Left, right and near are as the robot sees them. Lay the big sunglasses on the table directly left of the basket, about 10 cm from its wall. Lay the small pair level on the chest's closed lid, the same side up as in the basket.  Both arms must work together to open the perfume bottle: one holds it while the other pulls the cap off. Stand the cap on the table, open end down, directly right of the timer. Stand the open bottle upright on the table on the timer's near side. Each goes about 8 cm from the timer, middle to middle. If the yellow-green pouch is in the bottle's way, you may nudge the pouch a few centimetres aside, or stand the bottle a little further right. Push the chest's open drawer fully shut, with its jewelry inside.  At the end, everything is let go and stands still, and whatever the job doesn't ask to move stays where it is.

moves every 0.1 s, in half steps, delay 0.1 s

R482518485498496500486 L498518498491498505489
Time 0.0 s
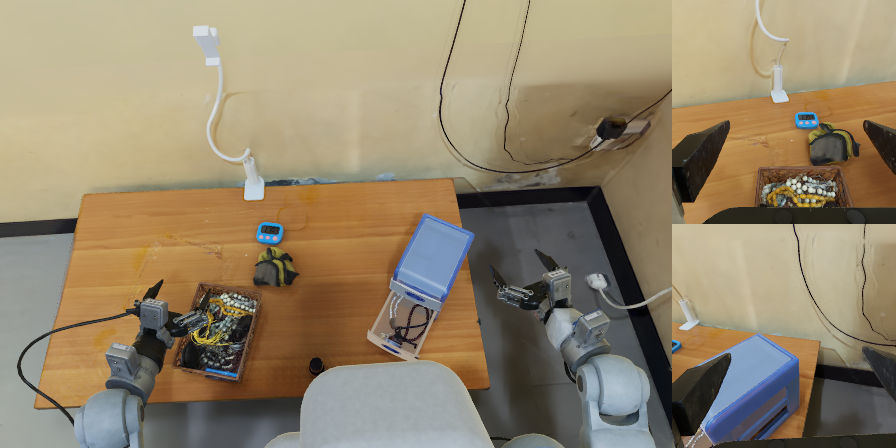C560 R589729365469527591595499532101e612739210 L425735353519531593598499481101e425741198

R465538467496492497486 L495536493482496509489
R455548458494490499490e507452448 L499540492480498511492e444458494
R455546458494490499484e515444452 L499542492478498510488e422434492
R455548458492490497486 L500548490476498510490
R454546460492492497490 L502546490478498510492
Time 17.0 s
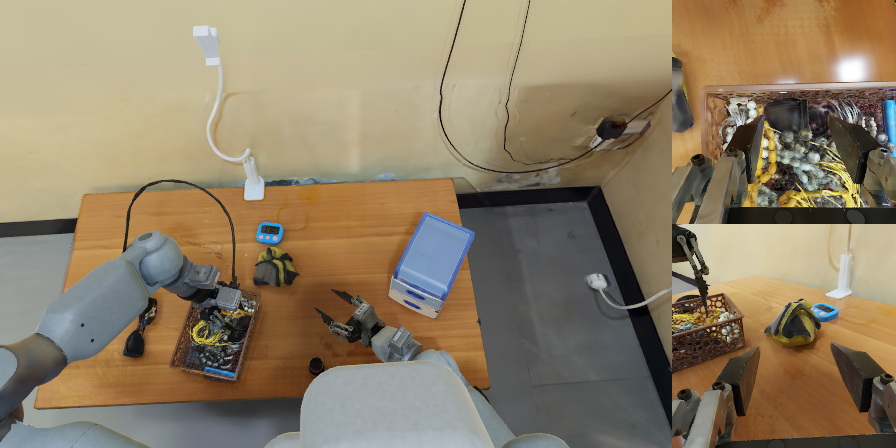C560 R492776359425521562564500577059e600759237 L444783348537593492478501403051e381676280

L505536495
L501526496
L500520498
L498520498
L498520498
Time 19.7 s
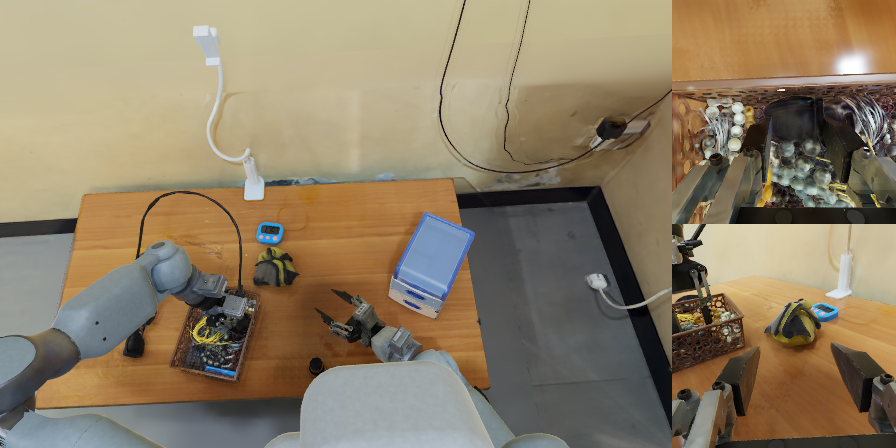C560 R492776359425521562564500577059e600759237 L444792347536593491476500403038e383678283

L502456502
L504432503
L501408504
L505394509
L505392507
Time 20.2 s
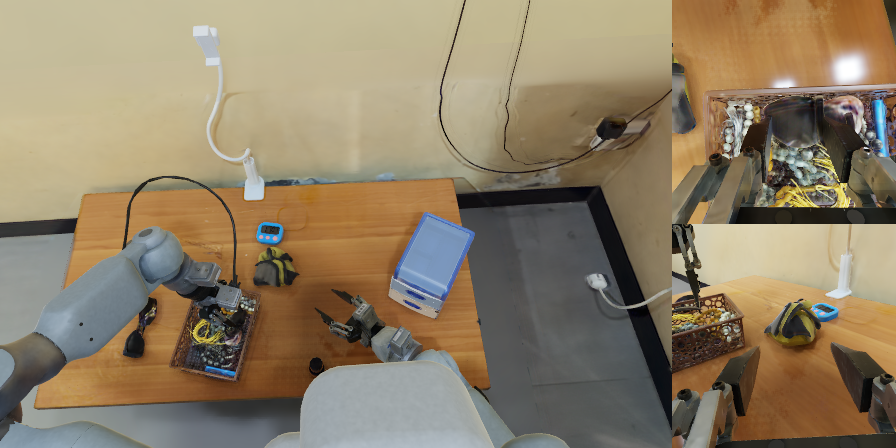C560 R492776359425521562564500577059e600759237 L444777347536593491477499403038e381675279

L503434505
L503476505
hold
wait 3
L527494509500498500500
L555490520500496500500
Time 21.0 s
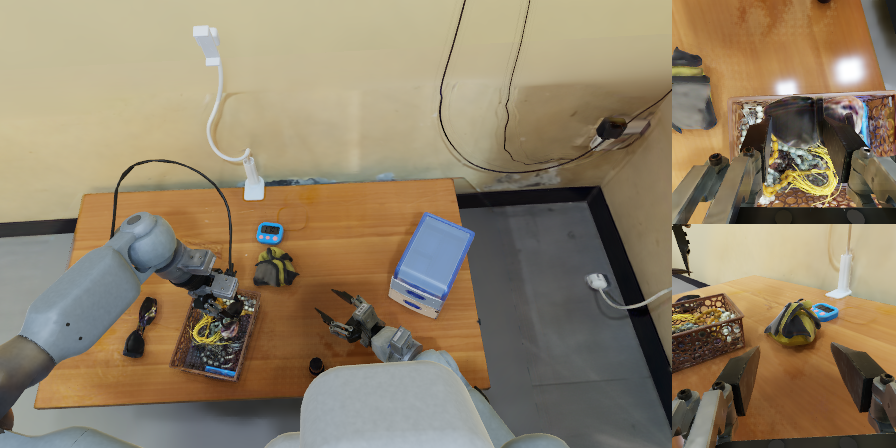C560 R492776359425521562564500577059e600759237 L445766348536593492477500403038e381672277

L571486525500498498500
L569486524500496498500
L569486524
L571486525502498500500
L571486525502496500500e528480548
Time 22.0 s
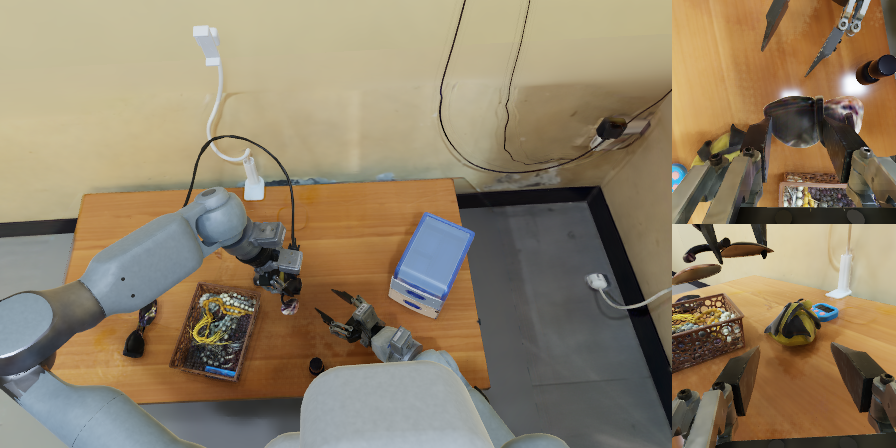C560 R492776359425521562564500577059e600759237 L479760360537593495485500401038e393667299

L567486526500496500500
L570486529500496500500
L568486528500494500500e547476545
L566486528e550472541
L562486529502496502500
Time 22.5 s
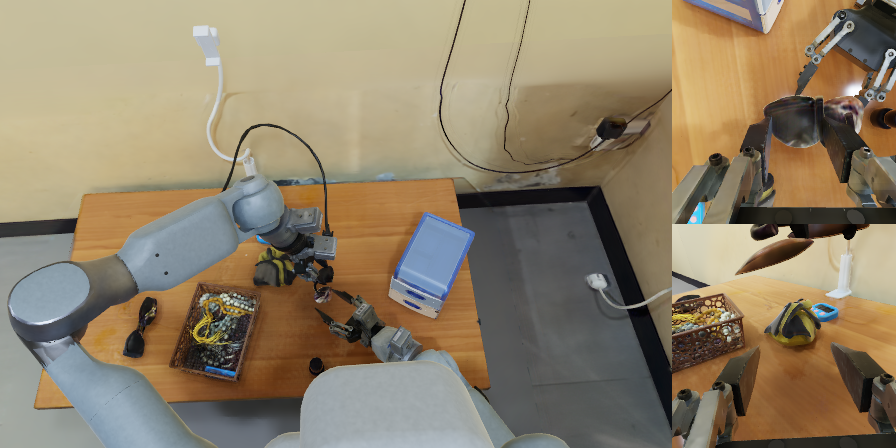C560 R492776359425521562564500577059e600759237 L497757365538593496490500401038e403665310

L562488529502494500500
L568484528
L570486529502496500500e561470535
L570484530502494500500e565462534
L560486531502494502500
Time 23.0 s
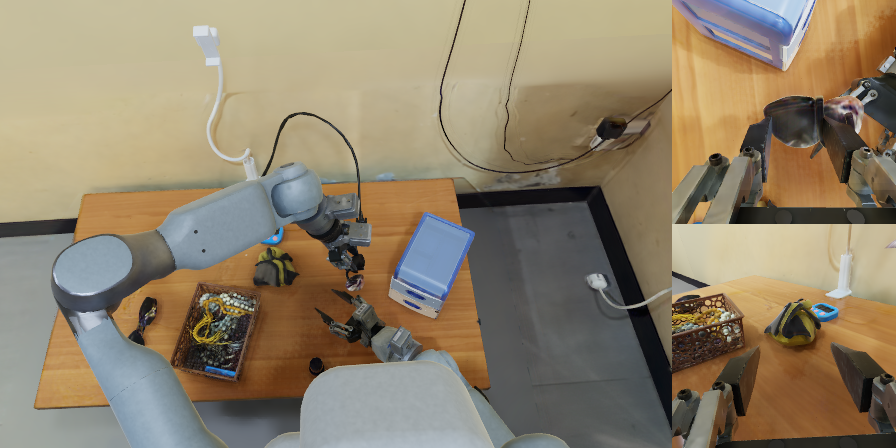C560 R492776359425521562564500577059e600759237 L514754371538593497494500400038e417661320

L562488531502494500500
L568486530500496498500e567474526
L568484528500496498500e573466523
L561484537504494503500
L561486533502494502500
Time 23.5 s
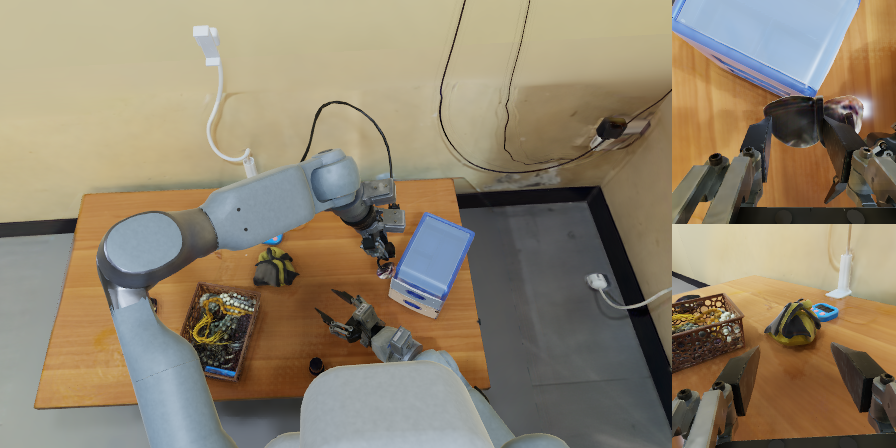C560 R492776359425521562564500577059e600759237 L530751377538593499498500400038e433655326

L568486530502494500500
L570484529500494498500e573482513
L570484529500496498500e578478509
L561486537504494501500
L563488535502492500500
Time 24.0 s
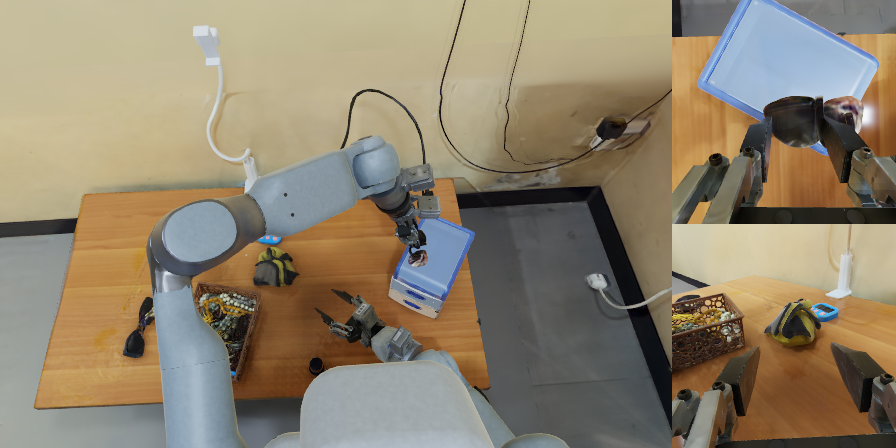C560 R492776359425521562564500577059e600759237 L547747383537593501502500400038e450653330

L560490527
L544514518e532540514
L524540514
L514546502
L511532498
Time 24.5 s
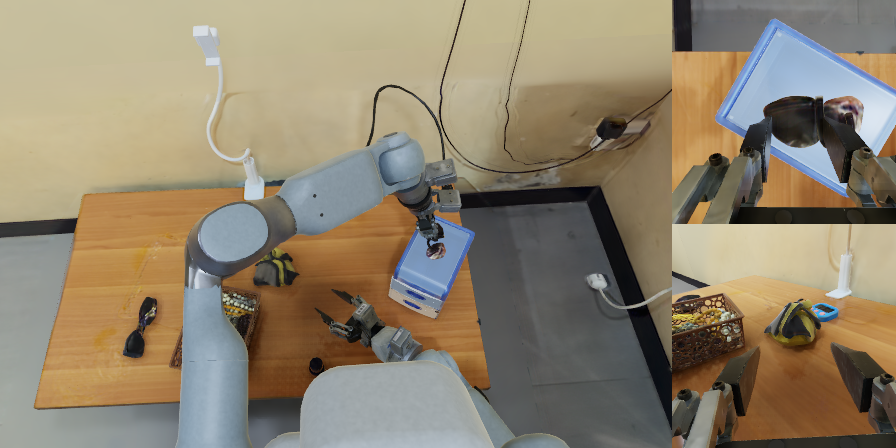C560 R492776359425521562564500577059e600759237 L557752388536593502505501400038e459661333

L506514503
L504508501
L504500501500498498514
L504498503500498500514
L498474500500500500511
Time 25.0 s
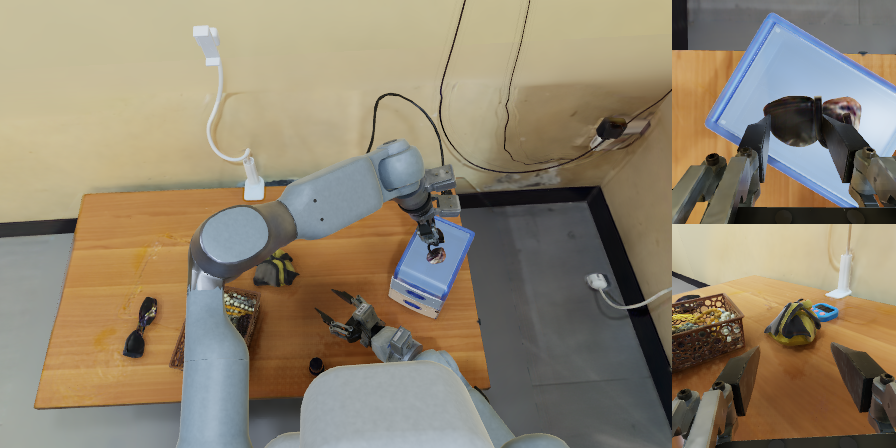C560 R492776359425521562564500577059e600759237 L557755388537593502506500400048e459663334

L494454501
L491440503e496440487
L489442502e499438484
L489468504
L498490500
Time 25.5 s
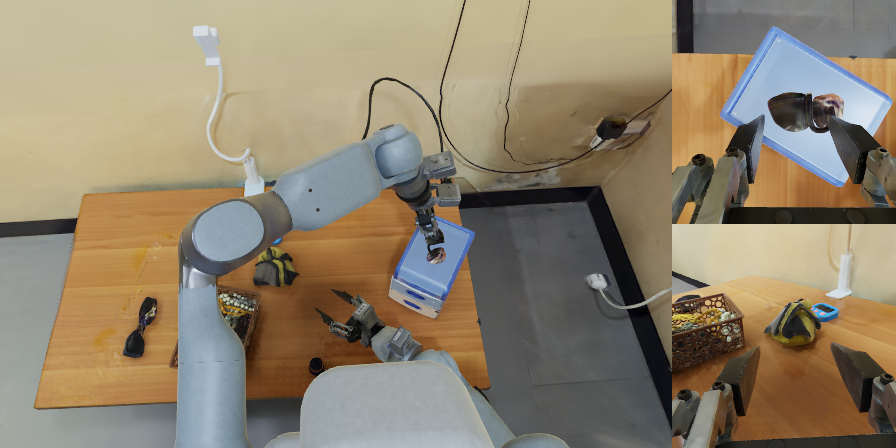C560 R492776359425521562564500577059e600759237 L556744388537593502506500400051e458656332

hold
hold
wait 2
L474500487500496498500
L446500474500492498500
L435500464500492498500e427464477
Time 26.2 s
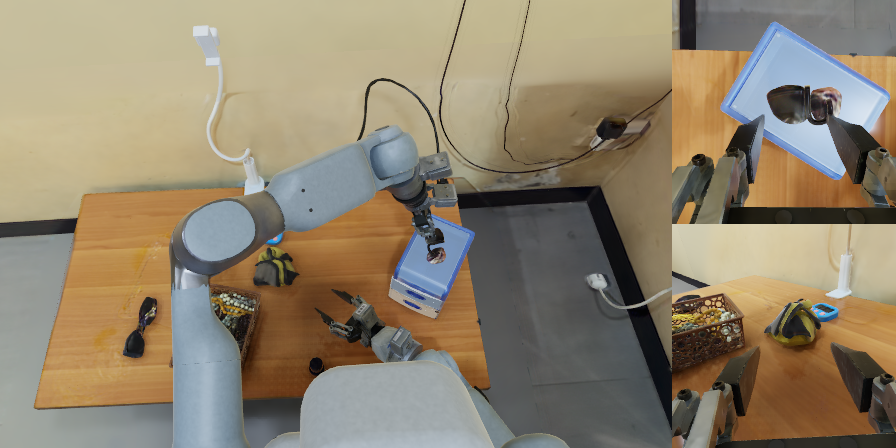C560 R492776359425521562564500577059e600759237 L552744387538592504508501400051e453654331

L439502457500494500500
L434504458500494502500
L436502460500494500500
L438502461500494498500e443460464
L436502460500492498500e450452459
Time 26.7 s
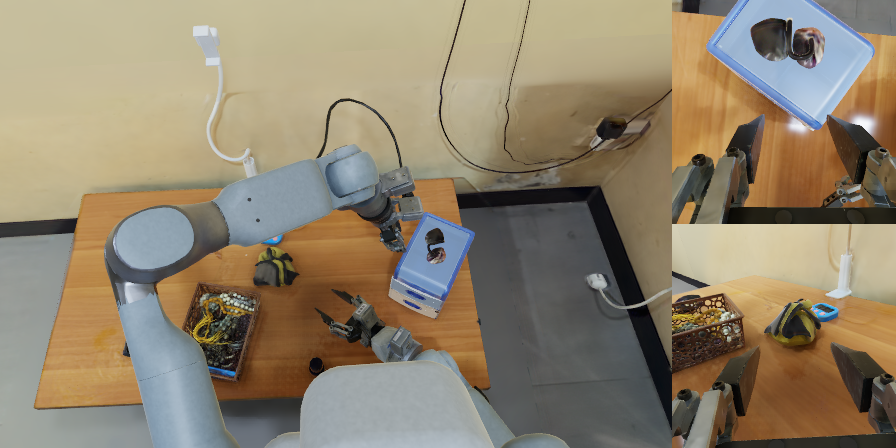C560 R492776359425521562564500577059e600759237 L536744379539592507516501401051e435648325

L429502463502492502500
L434504462500492500500
L436504458500492498494
L436504458500492500494e462458451
L438502459500494500494e472446448
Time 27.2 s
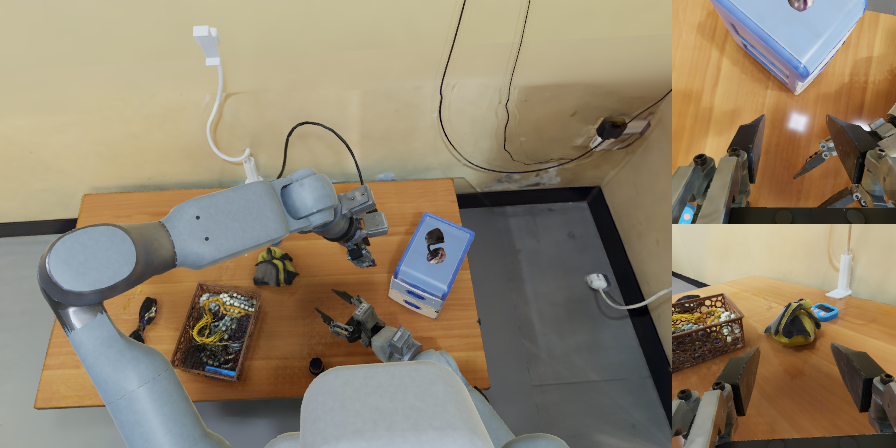C560 R492776359425521562564500577059e600759237 L519744370540591511524501403048e420642314

L431500466502494500500
L433504464500490500500
L440506461500492500500e469472448
L447510456500492498500e480464450
L444514460500492500500
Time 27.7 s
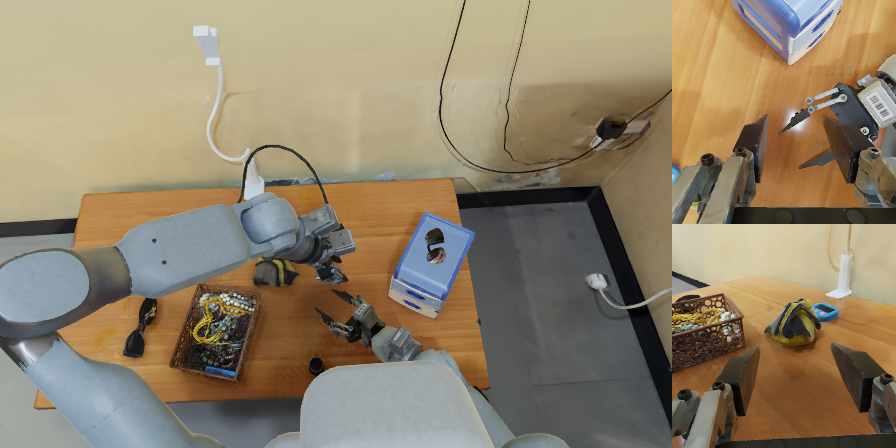C560 R492776359425521562564500577059e600759237 L503745361540590515532502405044e411634301

L453520453498492500500
L461522455500492498500
L468528450500492498500e486482465
L471532446500492498500e495478469
L473536445500492500500
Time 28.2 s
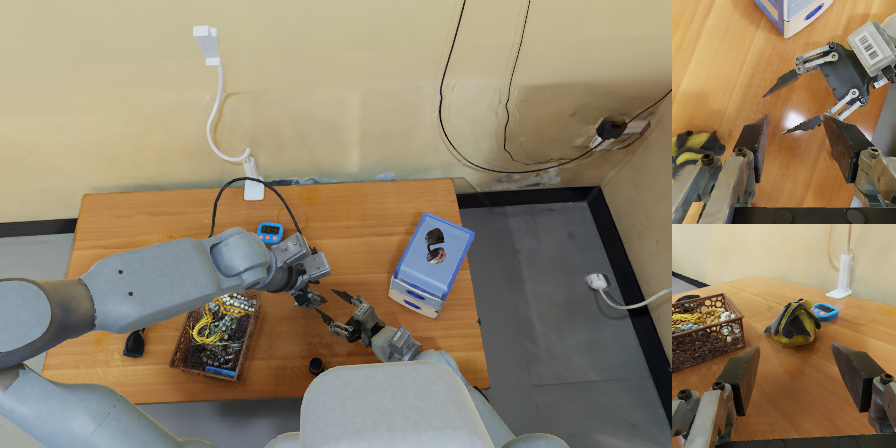C560 R492776359425521562564500577059e600759237 L493750351540590519539502408044e403632291

L480540442498492500500
L488544439498492498500
L490546439498492498500
L491550435498492498500e484518497
L493548438498492498500e486522500
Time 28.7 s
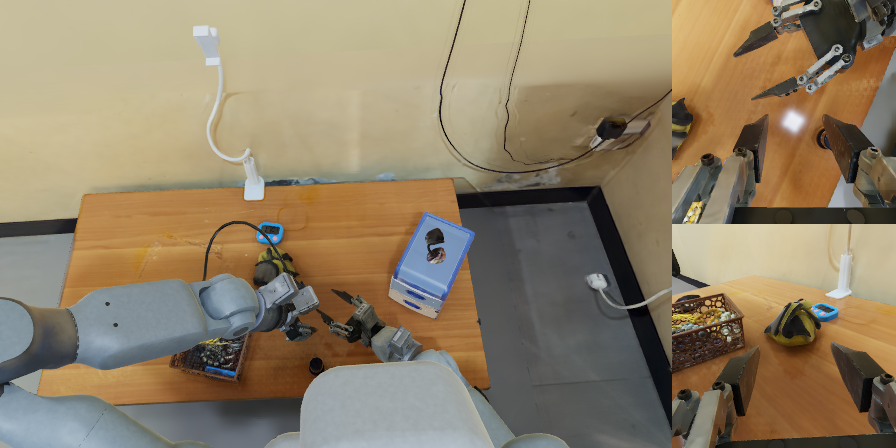C560 R492776359425521562564500577059e600759237 L488762337540589523548502412044e397636287

L493546438498494500500
L495538448498494500500
L497532459
L498518475
L498514479500498498500e489518496
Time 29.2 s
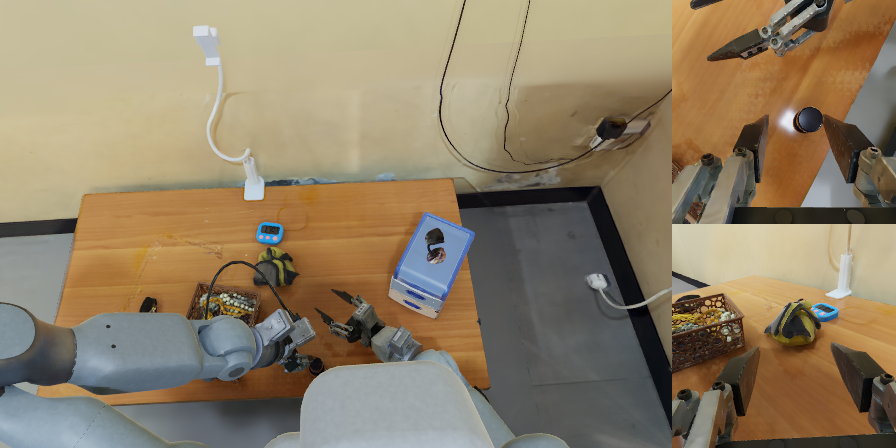C560 R492776359425521562564500577059e600759237 L486770327539589524552501414044e395641287

L497514483
L498516477498496500500
L499512484
L500512486
L500510488
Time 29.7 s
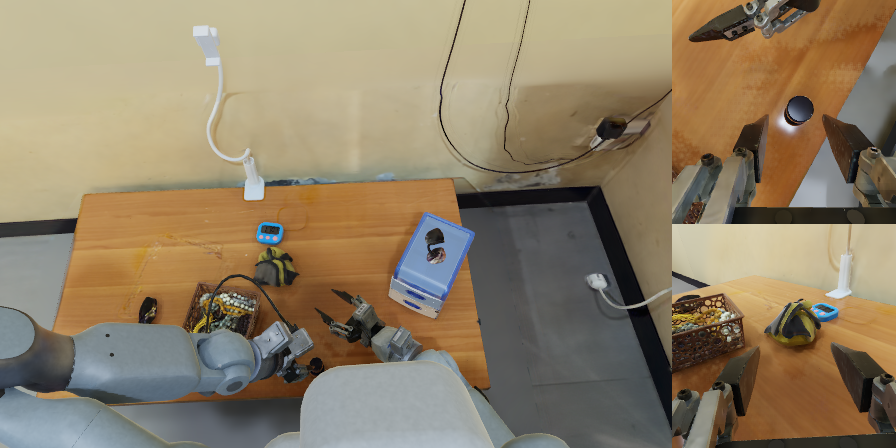C560 R492776359425521562564500577059e600759237 L485773323539589526554501416044e393644287

L498510487500498498500
L498510487
L498508489
L501502496
hold
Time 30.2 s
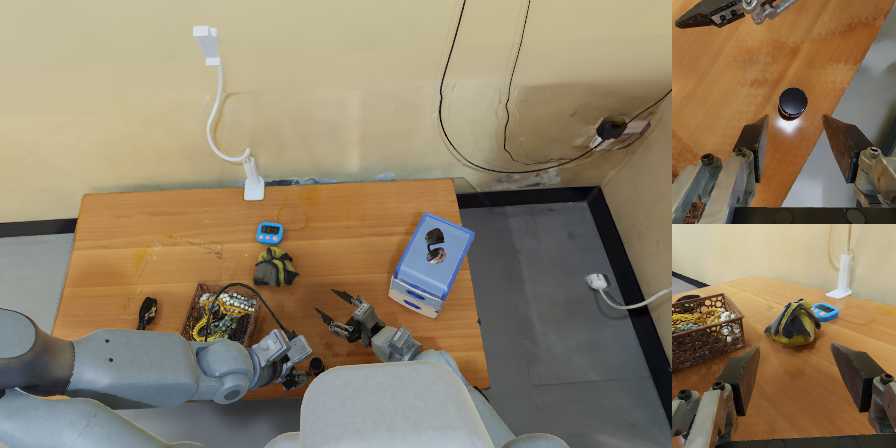C560 R492776359425521562564500577059e600759237 L485775320539588526554501416044e392646288

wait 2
L511520506
L520542514
L520548514
L516544513
L512534510
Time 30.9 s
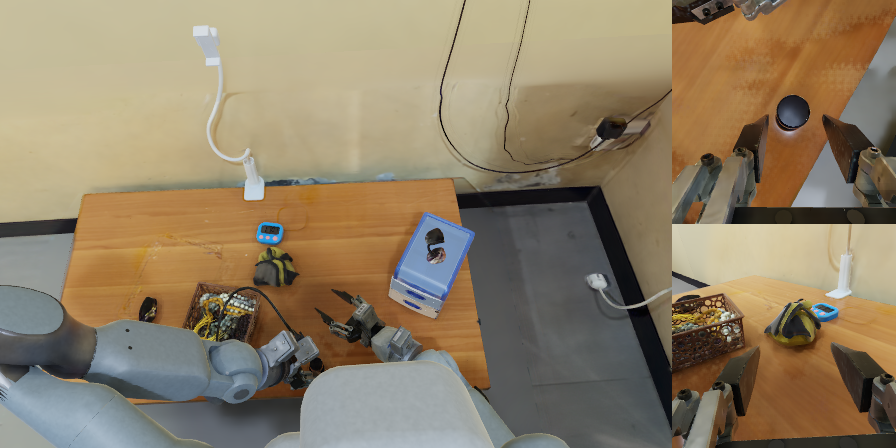C560 R492776359425521562564500577059e600759237 L488783322539588526554501416044e396651296

L508530510
L505518509
L501512506
L501504506500500500460
L499502504500500500460
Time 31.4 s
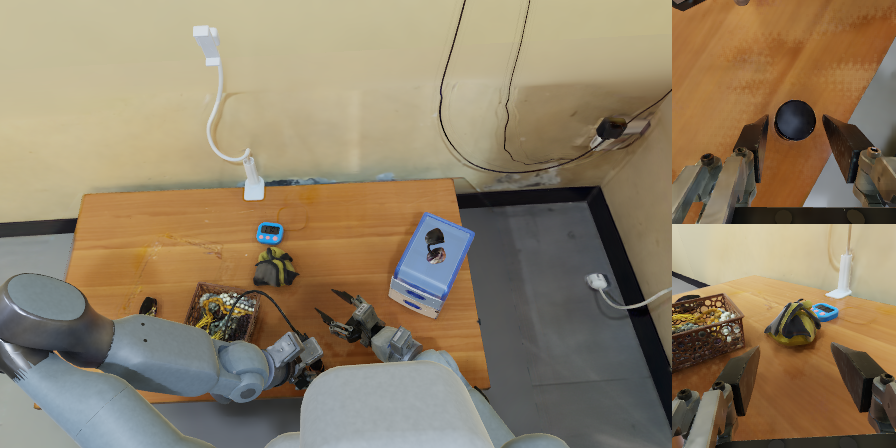C560 R492776359425521562564500577059e600759237 L490788323539588526555500416038e398655302

L501500504502500500468
L499500504502500500472
L500500500500500500472
L500500500500500500472
L500484500
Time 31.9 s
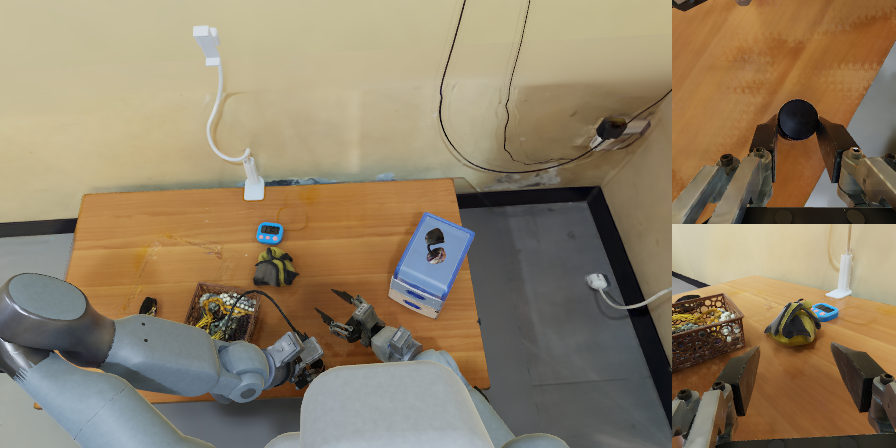C560 R492776359425521562564500577059e600759237 L490788323539588526555500416029e398655301

L502470498
L492466521500496500490
L480470543500492500490e480486466
L472472566502488500490e478490464
L473472570502486500490
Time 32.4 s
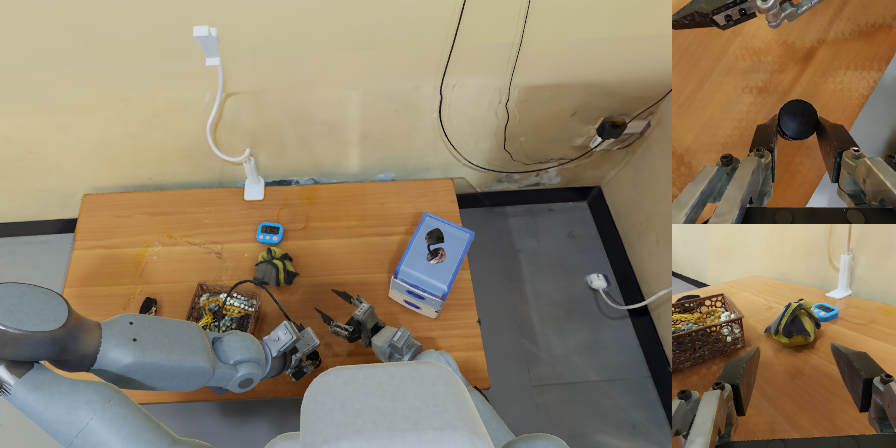C560 R492776359425521562564500577059e600759237 L487782328538589526558500418029e396651297

L475472575504488501490
L477470573504488499490
L481472574502486500490
L485472575502488500490
L493470576502490500490
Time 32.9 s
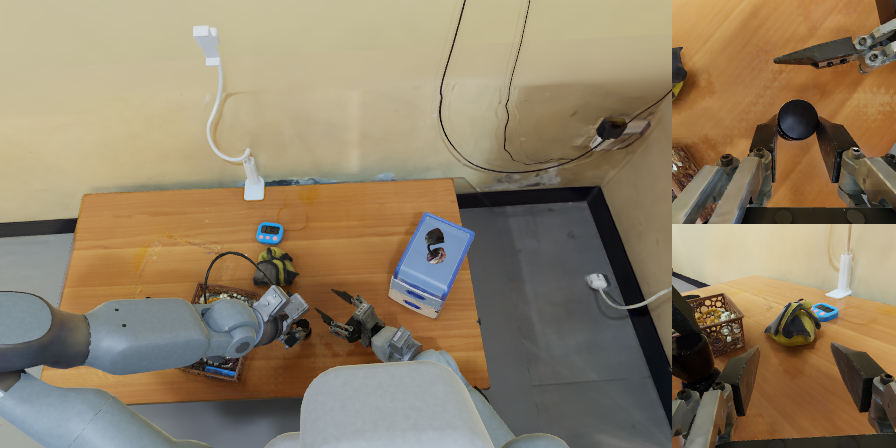C560 R492776359425521562564500577059e600759237 L482776344534589531567500426029e395648293

L495472576502488500490
L502472571504490501490e512498514
L504476560502490500490e512498514
L504482547502492500490
L501490531
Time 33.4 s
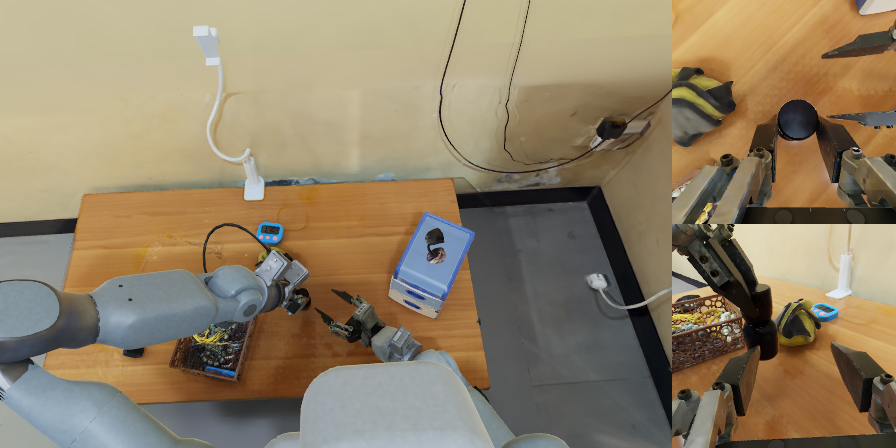C560 R492776359425521562564500577059e600759237 L482770360531589534573500432029e398647296

L500492524500498500490
L502492523500496500490
L501490527
L503492519500498500490
L501494518500496500490
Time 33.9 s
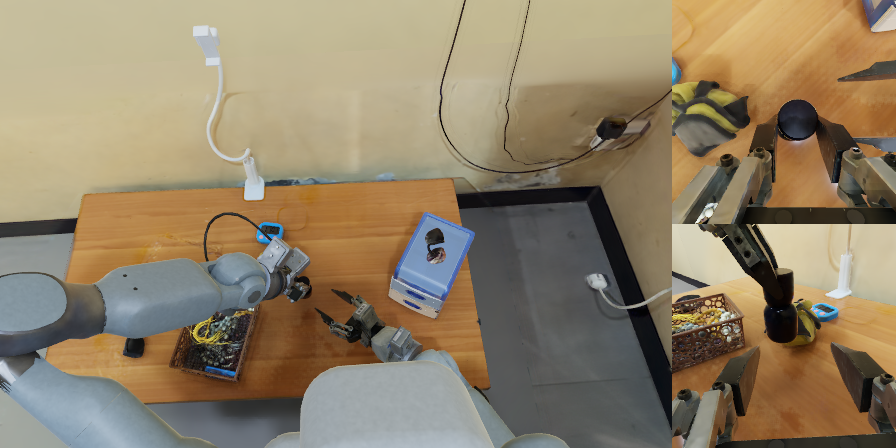C560 R492776359425521562564500577059e600759237 L482768365530589535575501434029e400646298

L503492519
L501494516e515486509
L501494516500498500490e515484509
L498496514
L499498508
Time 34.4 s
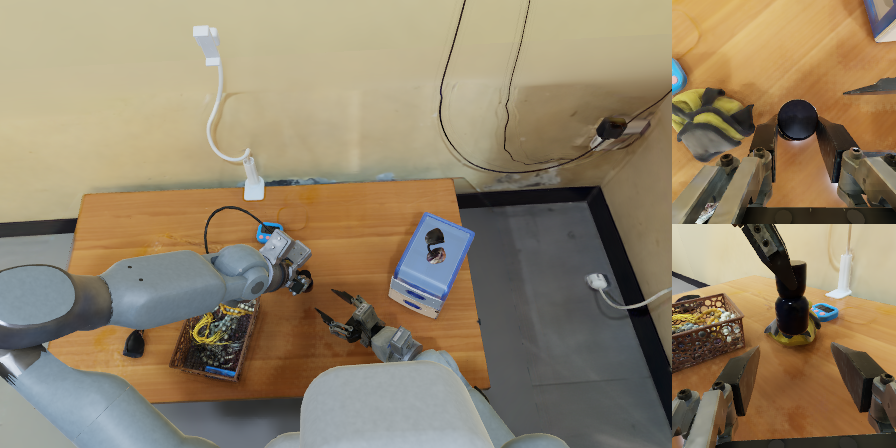C560 R492776359425521562564500577059e599759238 L482767369530589536577500436029e402644300

hold
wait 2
R479498517
R460498534
R448494542
R452498542
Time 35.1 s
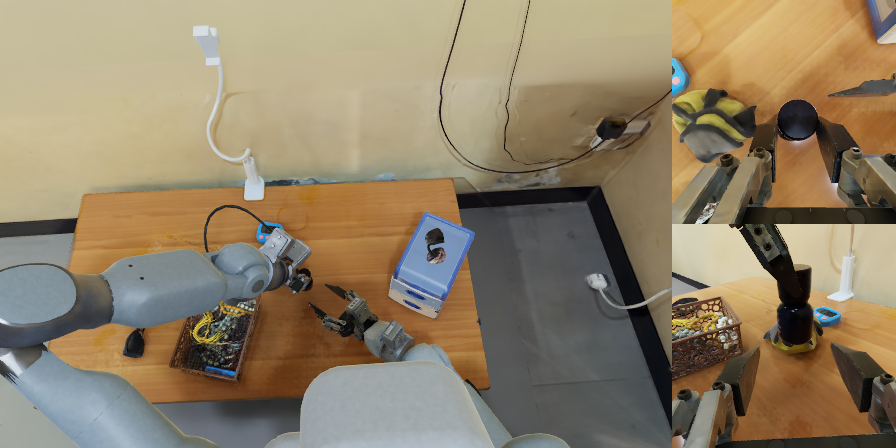C560 R487776363425521562564500577059e596761241 L482767369529589536577501436029e403644300

R459500536e484512554
R465500528e495506552
R477504516
R486502508
R495502503500500500460
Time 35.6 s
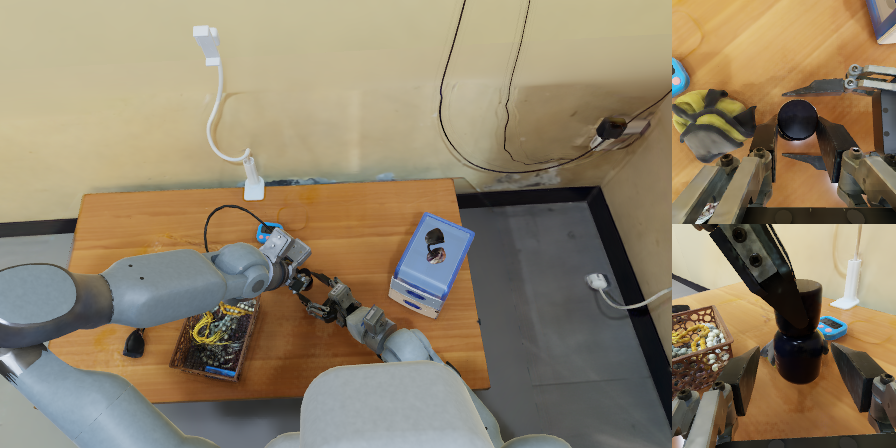C560 R479775370425521562564500577059e592763252 L482767369529589536577501436029e403643300

R498500502500500500460e507498509 Le506490501
R498498500500500500460e509498508 Le506490501
R496498497500498500466
R496498497500498500466
R496498497500498500466
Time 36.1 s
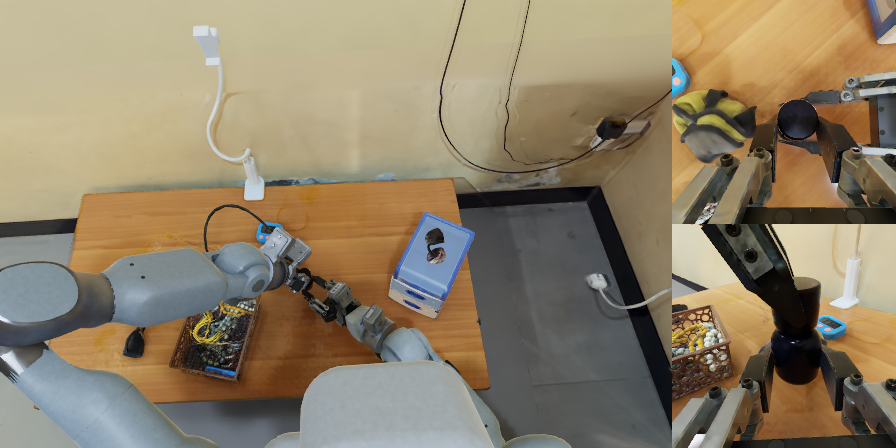C560 R479776371425521563564500577035e592763253 L482767369529589536577501436029e403642301

L498492500
L500484500
L500476500
R502506498 L502472500
R504510501e518494511 L504468501
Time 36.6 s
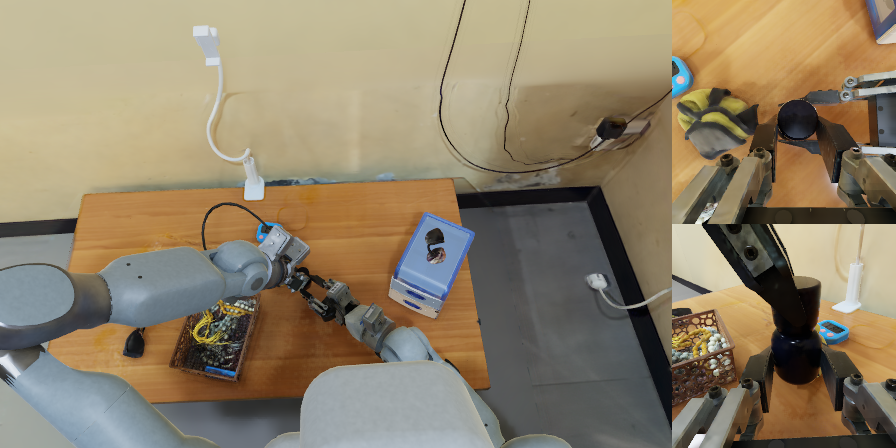C560 R478774370424520562563500578035e593763254 L481764369529589535577501436029e403641299

R506516501e520494514 L508468501
R510524502 L510468502e508474487
R512530502497502495490 L512470502e512472490
R512530502495504495490 L511472504
L499486496
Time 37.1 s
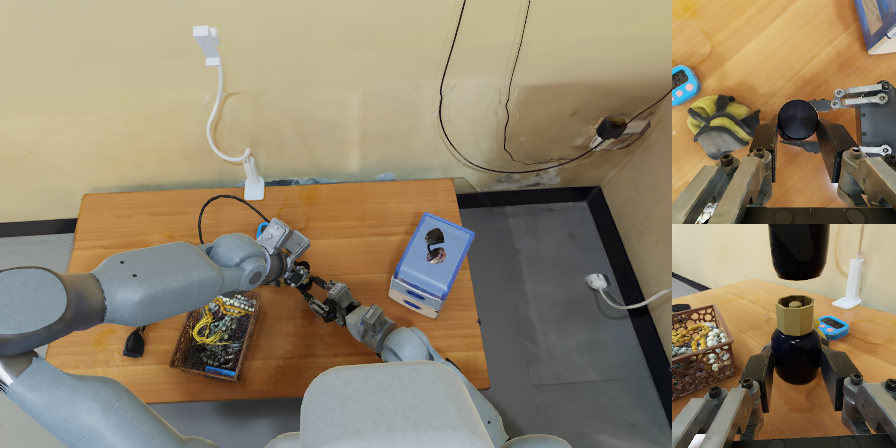C560 R479776370424522562563500577035e595762255 L482758370530588536577501436029e404637296

R500492502e512496512 L499488494
R500494502e516494513 L499490496
R500496502 L499496496e511484498
Le510486500
L499504496
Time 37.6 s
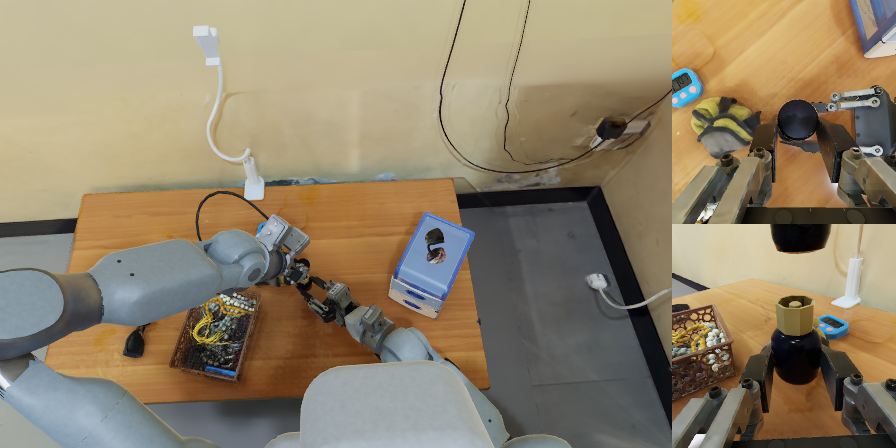C560 R479776370425521562564500577035e596762256 L482755370530588536577501436029e405634295

L501504496
L501504496
L501502496
hold
hold
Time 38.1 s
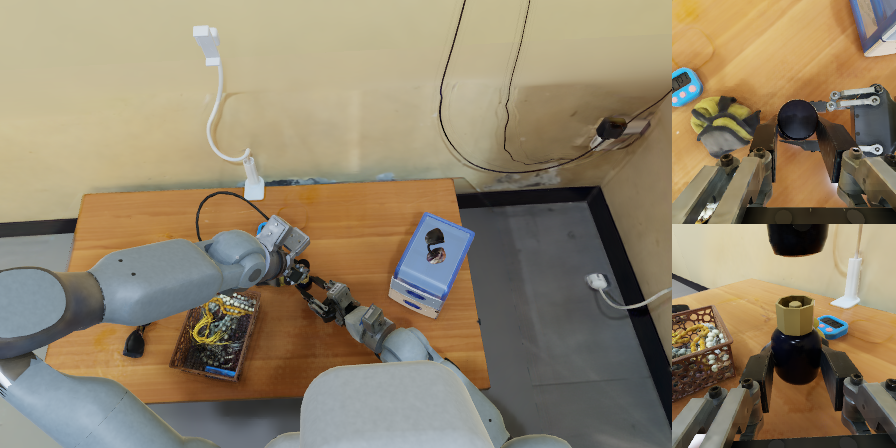C560 R479776370425521562564500577035e596762256 L482755369530588536577501436029e406634296

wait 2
L494514525
L489528551500502500490
L482536566502502500490
L484534568502502498490
L484534566
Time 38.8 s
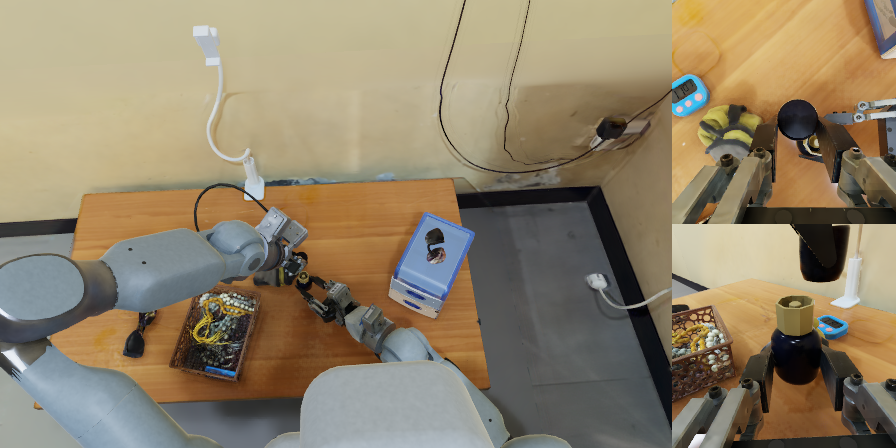C560 R479776370425521562564500577035e596762256 L481761378530589535575501434029e408637301

L484532570500502500490
L486532571
L485532573502502500490
L484532570502504500490
L484532570
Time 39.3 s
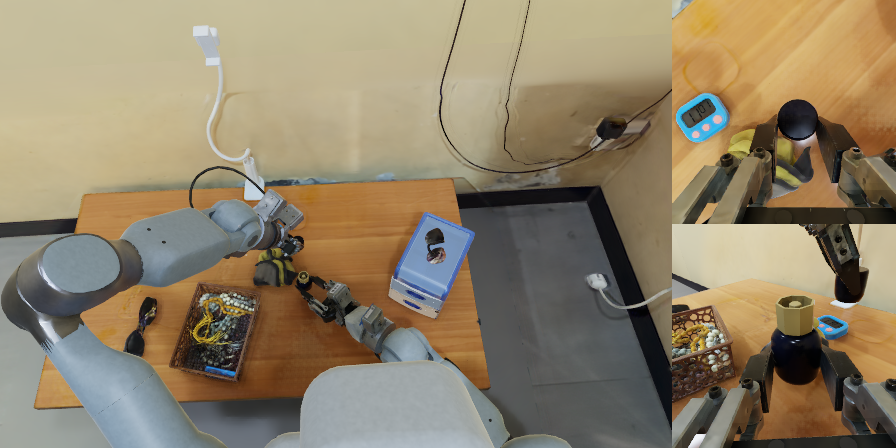C560 R479776370425521562564500577035e596762256 L477770393531589534573500432029e414645311

L484532570502502500490
L486532569
L487536565502502498490
L489538561
L492550545
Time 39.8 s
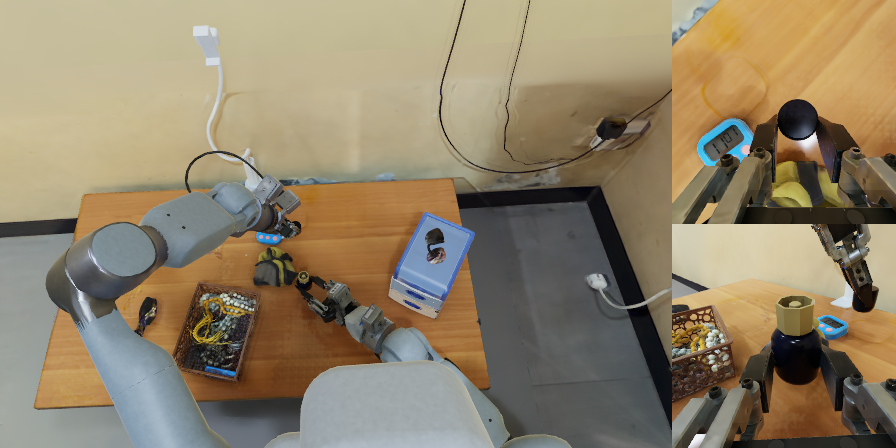C560 R479776370425521562564500577035e596762256 L474779408533588533571500430029e420654320

L498554534
L505562519
L507564516
L507550509
L501536506
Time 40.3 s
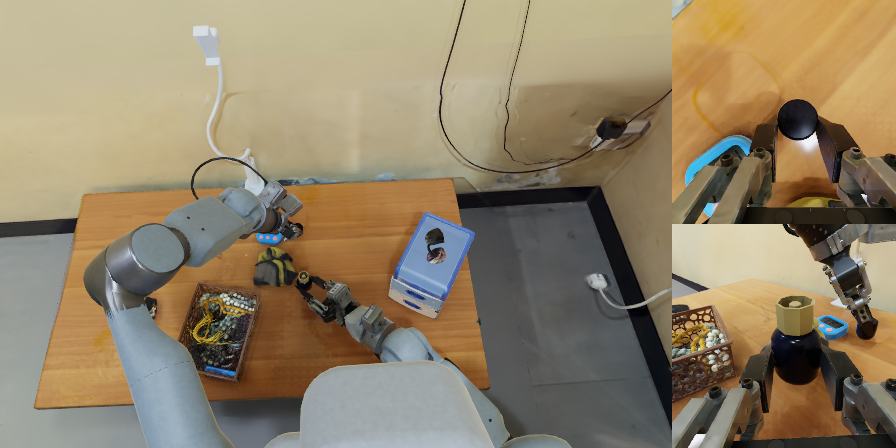C560 R479776370425521562564500577035e596762256 L475794414533588533571500430029e425666326

L499518506
L501510504
L501500504500502500516
L501496504500502500516
L492462497502500500514e476478486
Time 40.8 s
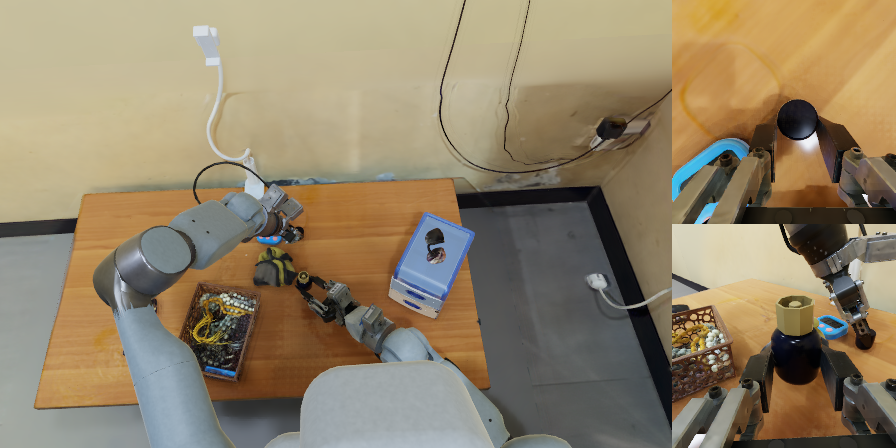C560 R479776370425521562564500577035e596762256 L475798414533588533571500429034e426668327

L486430487e460454473
L486408487
L491410484
L494446489
L497482495
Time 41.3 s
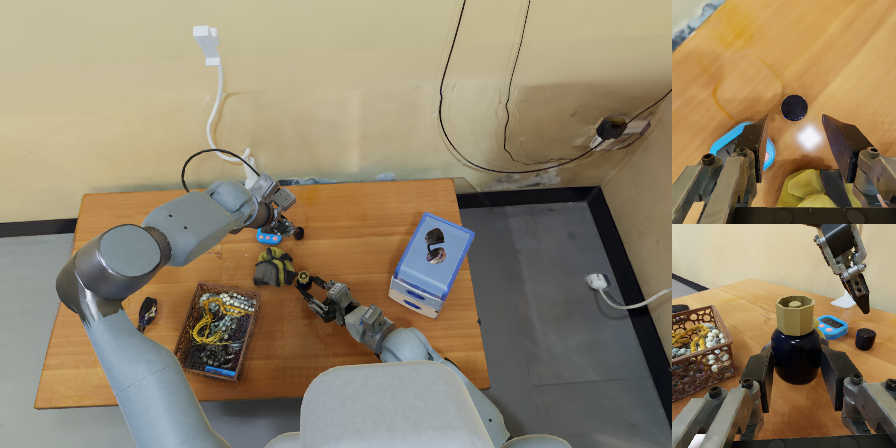C560 R479776370425521562564500577035e596762256 L471781412533588534571501430043e419659321

L499504494
L498504498
hold
hold
hold
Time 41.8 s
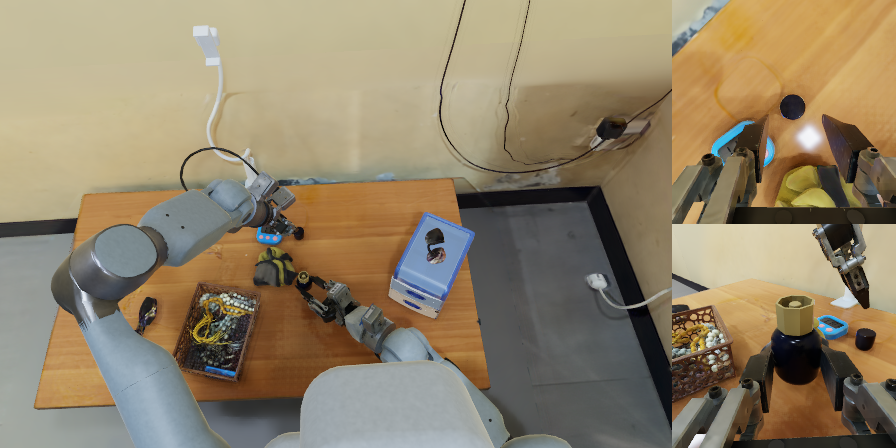C560 R479776370425521562564500577035e596762256 L471780411533588534571501429043e418657320

hold
L506484475
L513470449500496500500
L521464439
L526466433
L524464435498498500500
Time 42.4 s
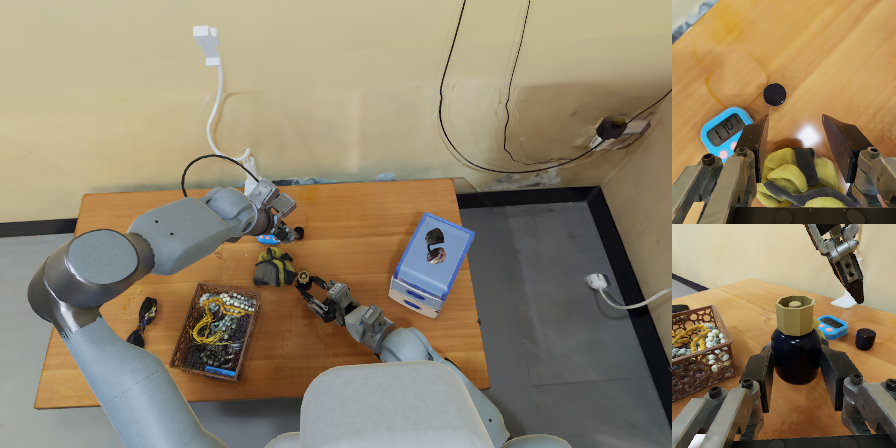C560 R479776370425521562564500577035e596762256 L473775402532588535573501431043e414652315

L521466437
L521466437500498500500
L522466435
L522468435498498498500
L522466435
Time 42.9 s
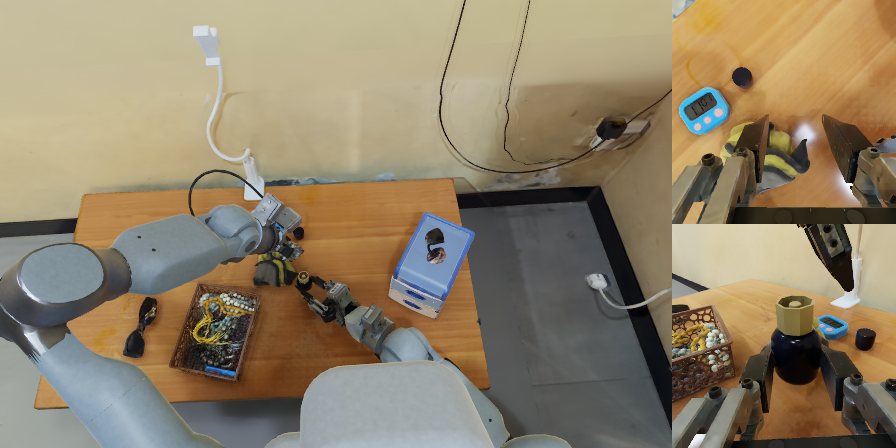C560 R479776370425521562564500577035e596762256 L477766387530588535575501433043e408644306

L520466434500498500500
L521466437500498500500e494464466
L519476436500498500500e497468471
L516484444
L513494460
